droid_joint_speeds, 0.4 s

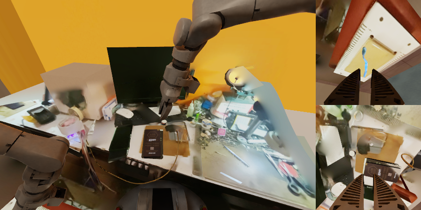R joints 54 -32 -114 -112 -115 51 -40, 338 3 153, 14 23 -96, -97 -14 -18, 26. L joints -33 66 160 -126 -54 79 2, 42 548 -136, -17 57 -81, -96 -29 0, 32. Base. Camera -120 23 508, 84 0 -55, 0 -100 0

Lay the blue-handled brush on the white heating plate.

done
